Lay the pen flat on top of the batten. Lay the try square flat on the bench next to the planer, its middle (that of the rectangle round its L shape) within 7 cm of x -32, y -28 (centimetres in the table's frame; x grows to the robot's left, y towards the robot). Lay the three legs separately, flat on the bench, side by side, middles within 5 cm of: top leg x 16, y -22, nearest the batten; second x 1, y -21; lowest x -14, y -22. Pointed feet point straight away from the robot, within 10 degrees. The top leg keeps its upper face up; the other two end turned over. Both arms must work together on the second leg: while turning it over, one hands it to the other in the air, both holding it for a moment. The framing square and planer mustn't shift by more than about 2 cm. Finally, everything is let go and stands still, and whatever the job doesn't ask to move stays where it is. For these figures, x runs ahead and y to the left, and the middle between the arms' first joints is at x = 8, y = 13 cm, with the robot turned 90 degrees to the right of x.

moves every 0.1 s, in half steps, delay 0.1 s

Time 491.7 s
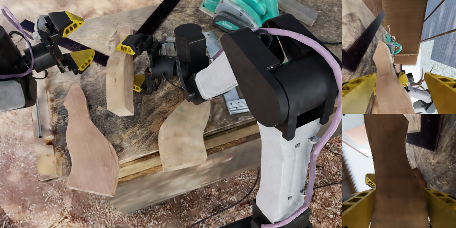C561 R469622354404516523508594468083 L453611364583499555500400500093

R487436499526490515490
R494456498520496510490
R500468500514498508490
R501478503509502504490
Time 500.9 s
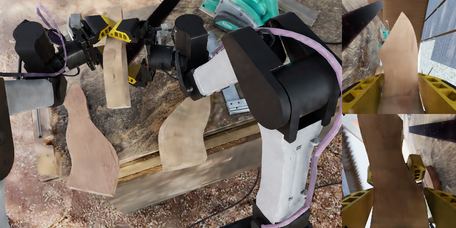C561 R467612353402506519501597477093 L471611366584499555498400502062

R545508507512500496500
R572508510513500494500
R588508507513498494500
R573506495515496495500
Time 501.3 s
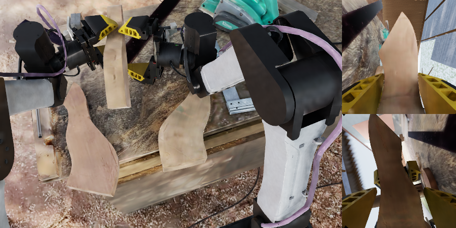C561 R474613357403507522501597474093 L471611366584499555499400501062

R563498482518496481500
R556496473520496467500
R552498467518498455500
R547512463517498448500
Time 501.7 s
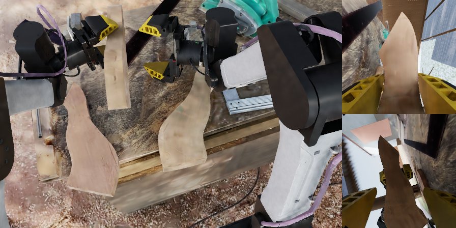C561 R484612358404514524507596474093 L471611366584500555499400500062

R546532467512502444500
R542544465509504441500
R543544463509504439500
R543536463509504439500
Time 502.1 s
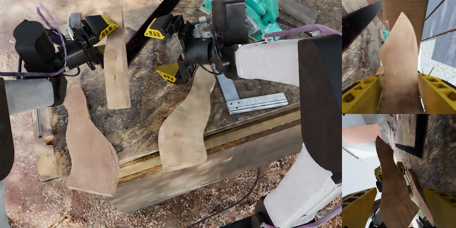C561 R490613354411535528528592473093 L471611366584500555499400500062

R545530464512504438500
R543526463512502438500
R540526460512502438500
R541526463512502438500
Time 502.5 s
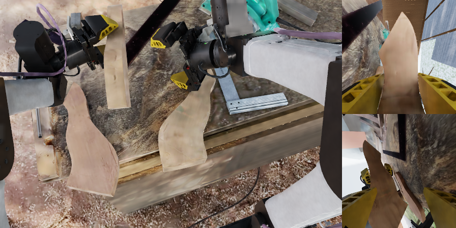C561 R496616350425557533549582470093 L471611366584500555500400500062

R545524464509502439500
R546522467509502439500
R548520467508502438500
R548516467508500437500
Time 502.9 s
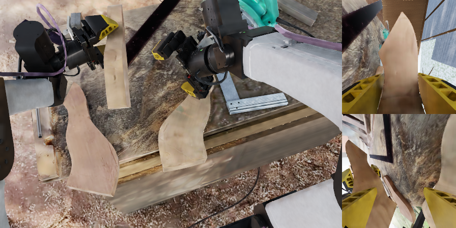C561 R501620345444574537566567466093 L471611366584500555499400500062

R550514468508500437500
R551514469508500438500
R554514468506500438500
R556514469506502438500
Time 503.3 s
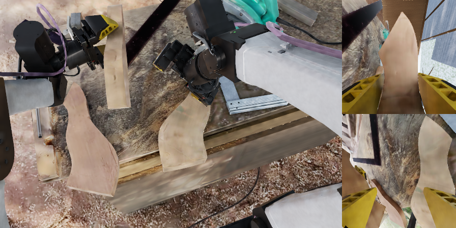C561 R506622340466586538579548462093 L471611366584500555500400500062

R556514469504504437500
R555514470504504437500
R554518474504506437500
R550524477503504439500
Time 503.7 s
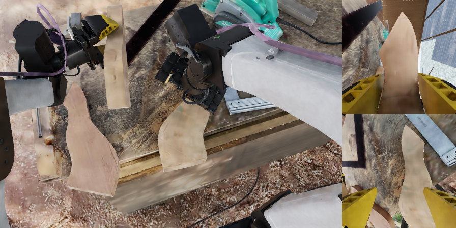C561 R510624336487591540586530459093 L471611366584500555500400500062

R544526483499502450500
R539528488499500461500
R533524494499498470500
R524524495500494474500
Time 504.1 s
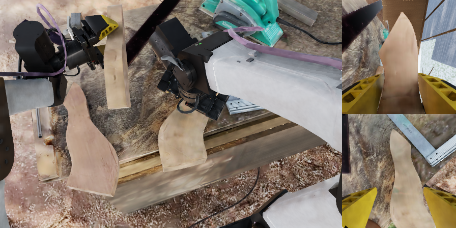C561 R514627333509591541588512454093 L471611366584500555499400500062

R521530491497492475500
R520534489495492476500
R520534489495492476500
R520536487495490476500
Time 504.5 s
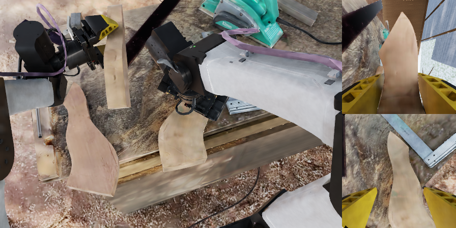C561 R515629334513590541587509452093 L471611366584500555499400500062

R519530486496490479500
R519524486495490481500
R518518488494490483500
R517518490494488483500
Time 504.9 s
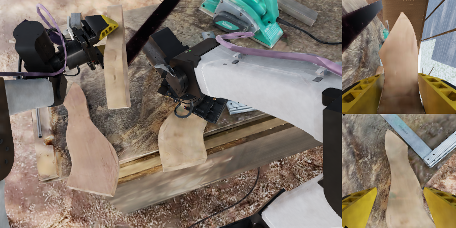C561 R515631333516590541587507451093 L471611366584500555499400500062

R517518490494488483500
R517518490494488483500
R515516489493488484500
R510510491496490490500
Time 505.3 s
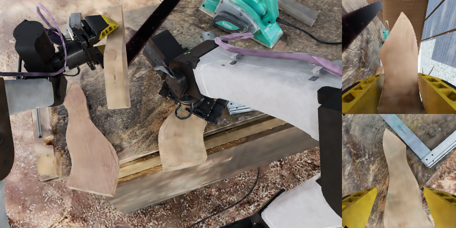C561 R517632333519589541588504452093 L471611366584500555499400500062

R507504494497492492500
R503500497
hold
hold
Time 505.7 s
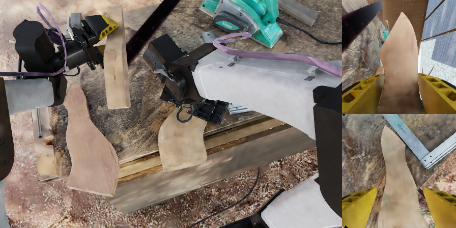C561 R518633332520589541590499456093 L471611366584500555499400500062

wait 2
R501506503501504503500
R504514506502506505500
R504528506502504505500
R505538504503504503500
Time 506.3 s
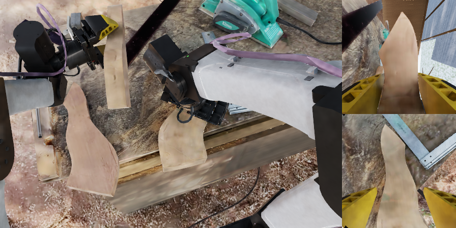C561 R518634332521589540590499456093 L471611366584500555499400500062

R500538504
R499530508502504505500
R497522512504504506500
R496518509504504506500
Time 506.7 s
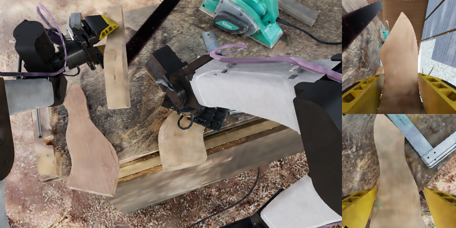C561 R518640331521589540590498456093 L471611366584500555499400500062

R500520506502504505500
R500520506
R500522506
R500516506
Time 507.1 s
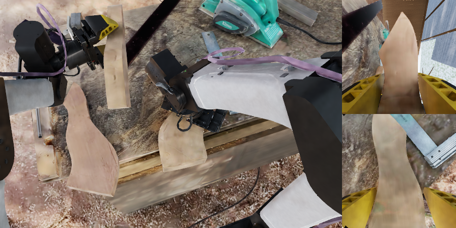C561 R518642332521589540590499456093 L471611366584500555499400500062

R500510504
R500504504503504503500
R500504504
R501504503
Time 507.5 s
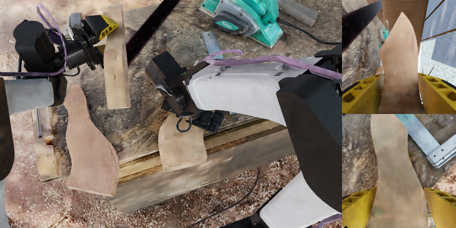C561 R518644332521589540590499456093 L471611366584500555499400500062

R503504503
R503504503
hold
hold
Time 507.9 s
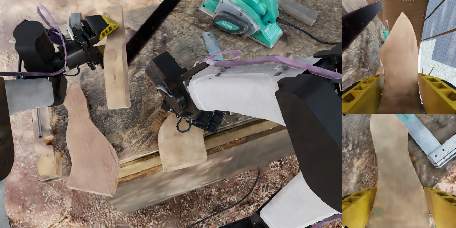C561 R518644332520589541590500456093 L471611366584500555499400500062

hold
hold
hold
hold
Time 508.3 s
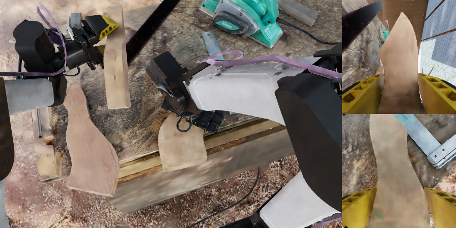C561 R518644333520589541589500455093 L471611366584500555499400500062

R501500498499500502460
R501500498500498500460
R501500498500498500460
R501500498498498499460
